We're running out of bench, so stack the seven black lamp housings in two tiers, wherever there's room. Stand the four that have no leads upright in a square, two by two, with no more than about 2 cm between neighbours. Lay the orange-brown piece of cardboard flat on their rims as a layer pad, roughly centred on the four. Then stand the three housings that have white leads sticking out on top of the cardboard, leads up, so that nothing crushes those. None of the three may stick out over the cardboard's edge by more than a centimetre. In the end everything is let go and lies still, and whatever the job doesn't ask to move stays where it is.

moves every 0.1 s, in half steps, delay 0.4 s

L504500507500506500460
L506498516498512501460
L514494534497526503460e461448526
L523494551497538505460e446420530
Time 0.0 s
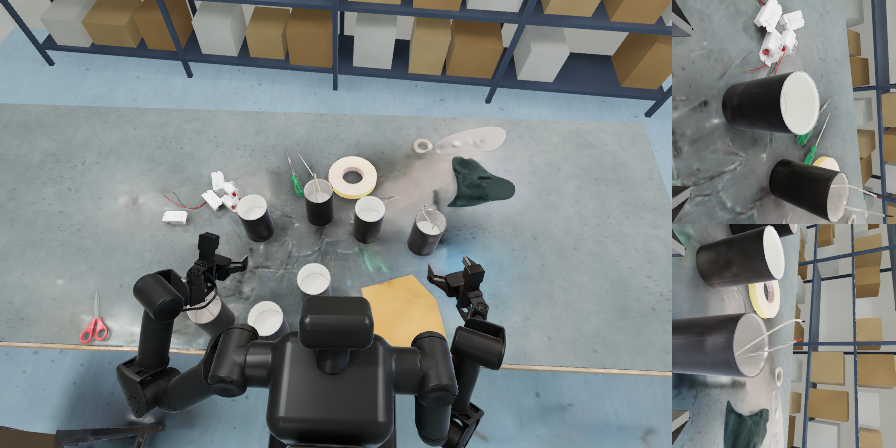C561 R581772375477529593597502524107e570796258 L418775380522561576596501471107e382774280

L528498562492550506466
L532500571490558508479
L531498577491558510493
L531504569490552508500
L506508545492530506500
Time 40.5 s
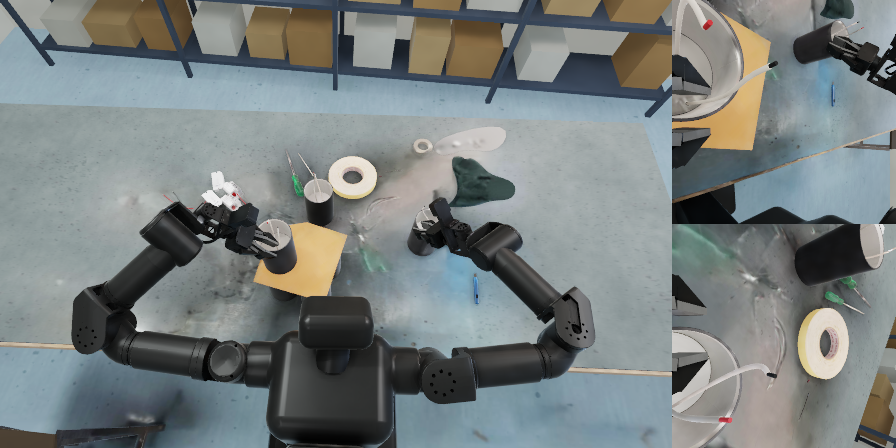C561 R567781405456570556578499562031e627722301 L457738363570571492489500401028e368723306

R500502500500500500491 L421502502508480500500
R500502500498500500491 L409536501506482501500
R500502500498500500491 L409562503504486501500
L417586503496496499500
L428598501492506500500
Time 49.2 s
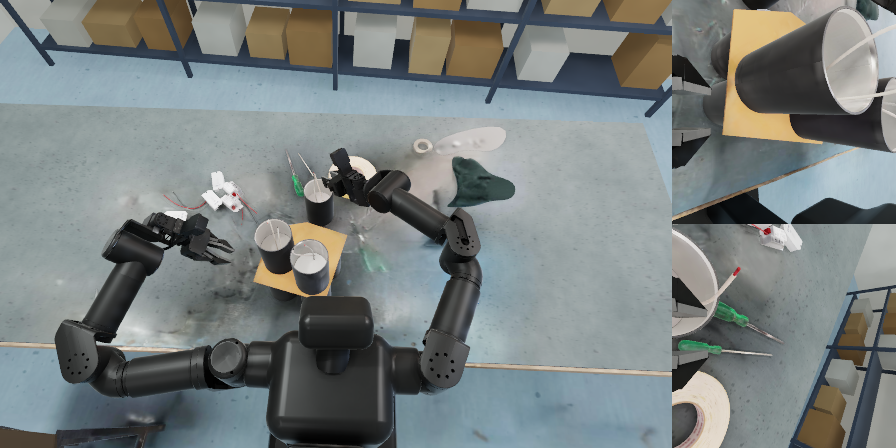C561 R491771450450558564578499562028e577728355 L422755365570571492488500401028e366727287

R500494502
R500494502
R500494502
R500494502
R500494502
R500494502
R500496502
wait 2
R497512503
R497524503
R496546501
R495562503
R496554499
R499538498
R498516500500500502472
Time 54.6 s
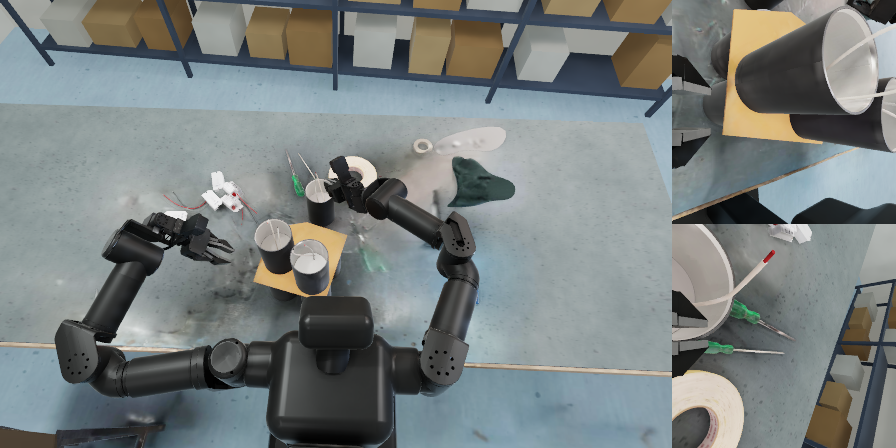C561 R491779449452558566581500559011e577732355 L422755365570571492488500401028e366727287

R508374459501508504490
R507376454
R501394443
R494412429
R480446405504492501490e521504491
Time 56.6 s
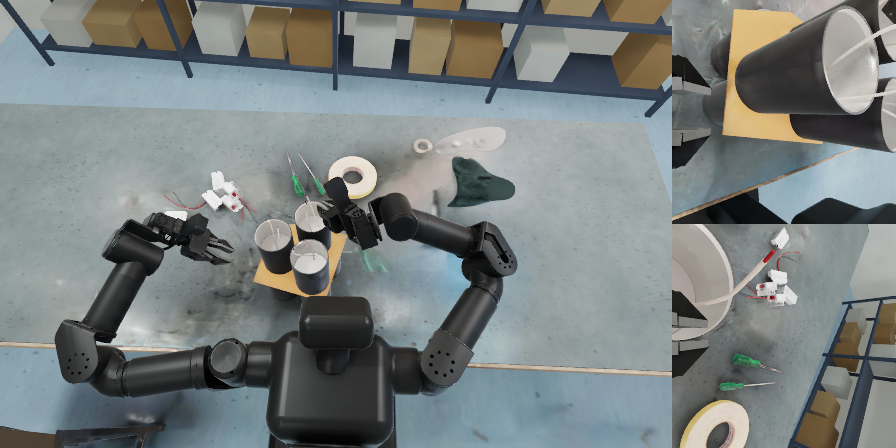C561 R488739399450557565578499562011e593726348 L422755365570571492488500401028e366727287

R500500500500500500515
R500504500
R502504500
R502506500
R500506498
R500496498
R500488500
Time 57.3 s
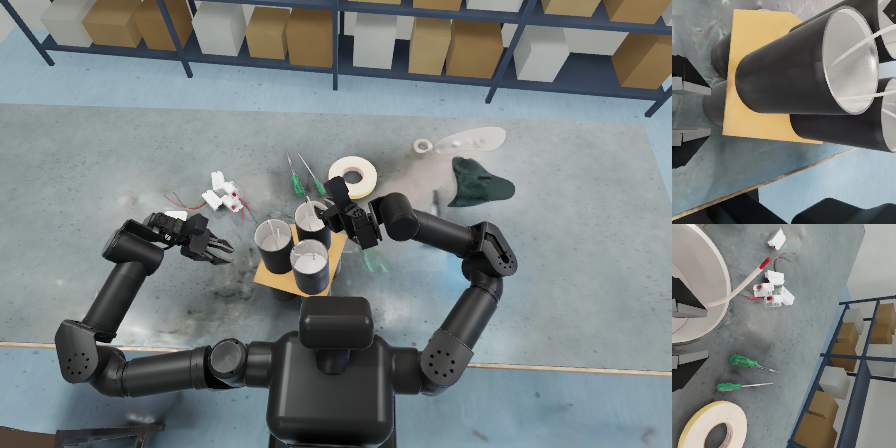C561 R488738399449556565579500562028e593726348 L422755365570571492488500401028e366727287

R502464500
R502448500
R514444493
R527450484
R551476469500500498532
R566502454500500498532
R584528442500500498520e578534440
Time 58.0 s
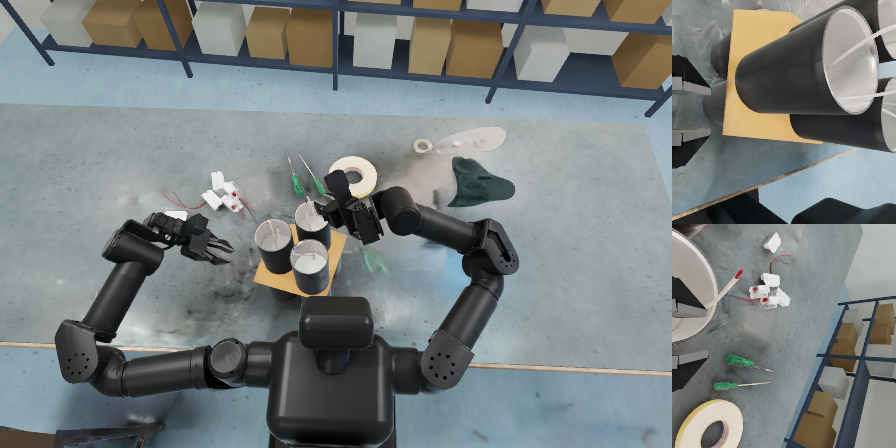C561 R488729398449557564578500562028e595722347 L422755365570571492488500401028e366727287

R592542433500500498505e586542422
R594548432
R594548432
R584542442
R571538451
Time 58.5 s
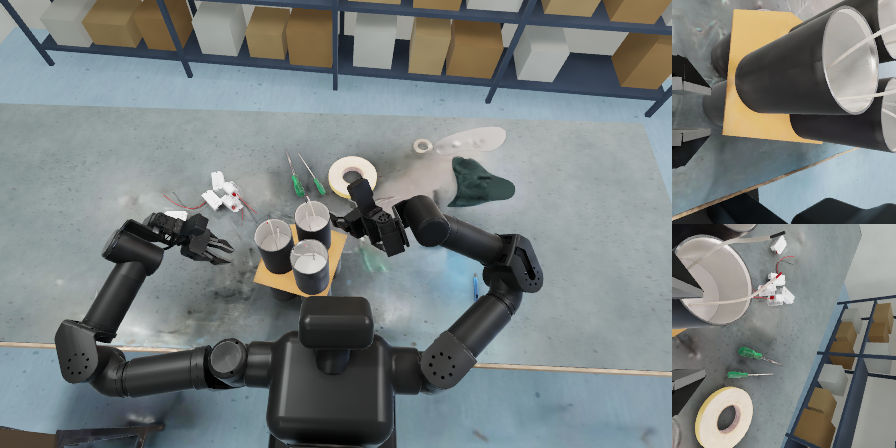C561 R504727388449556565579500562058e606722337 L422755365570571492488500401028e366727287

R547528466
R532518479
R513510489
R505506497
R500504498
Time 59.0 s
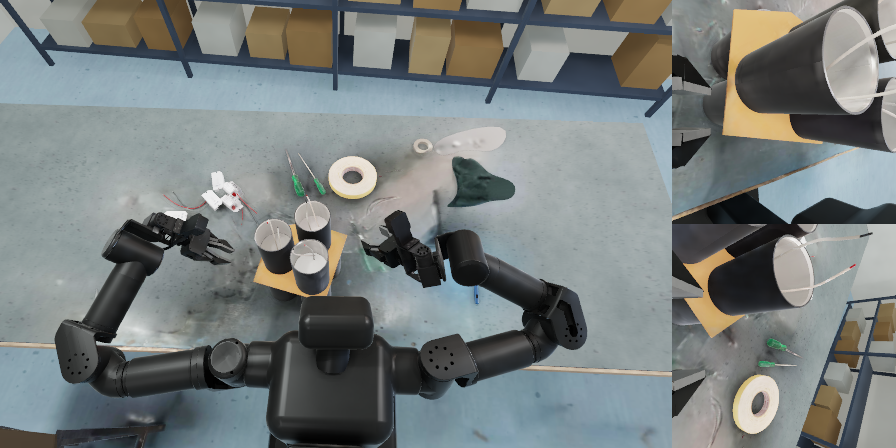C561 R525737373449557565579499562059e624725310 L422755365570571492488500401028e366727287

R500504498
R500504498
R500504498
R500504498
R500504498
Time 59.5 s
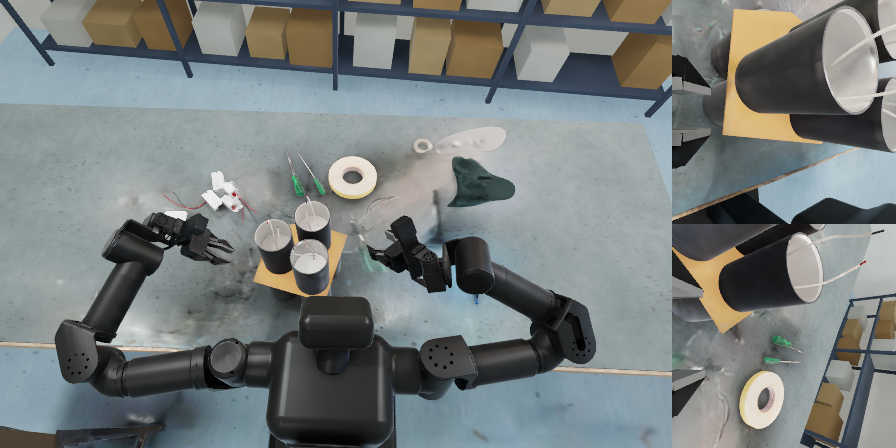C561 R527738371450557565579499562059e626724304 L422755365570571492488500401028e366727287

hold
hold
hold
hold
hold
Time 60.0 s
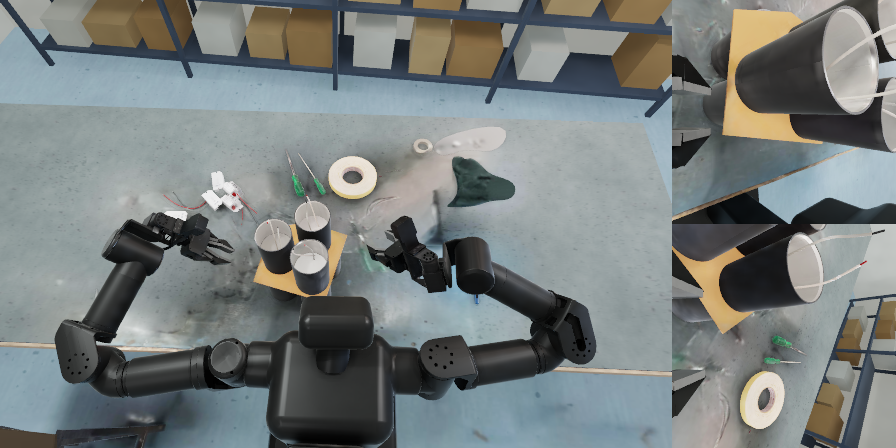C561 R527738371450557565579499562059e626724304 L422755365570571492488500401028e366727287

hold
hold
hold
hold
hold
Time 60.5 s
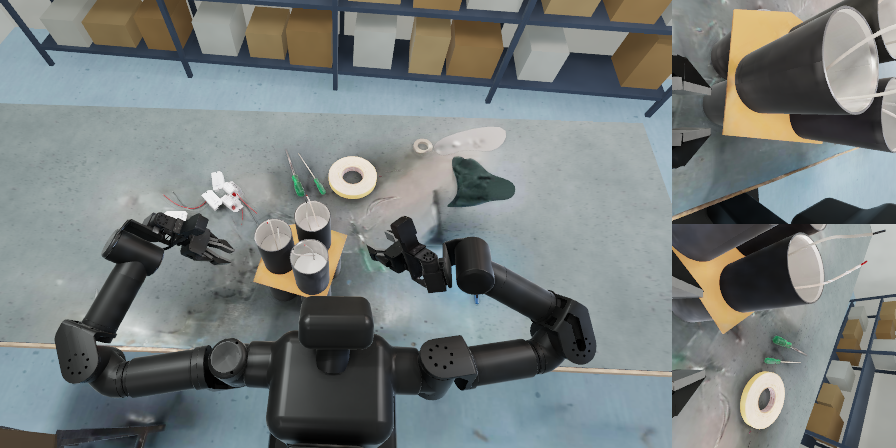C561 R527738371450557565579499562059e626724304 L422755365570571492488500401028e366727287

done
